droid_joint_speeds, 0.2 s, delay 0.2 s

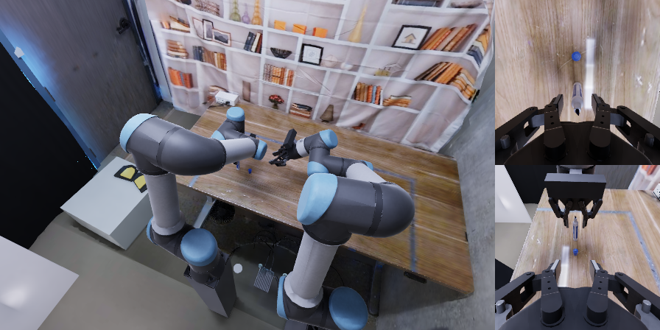R joints -171 -73 111 -137 -46 -77, 504 143 176, 0 71 -71, 100 0 0, 45. L joints -186 -78 118 -130 -90 84, 502 330 89, 0 1 -100, -100 0 0, 44. Camera -220 -18 1054, 57 23 -79, 38 -93 0

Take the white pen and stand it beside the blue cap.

[0.00, 0.00, 0.00, 0.00, 0.00, 0.00, 0.47, 0.19, -0.31, -0.44, 0.75, 0.00, 0.19, 0.48]
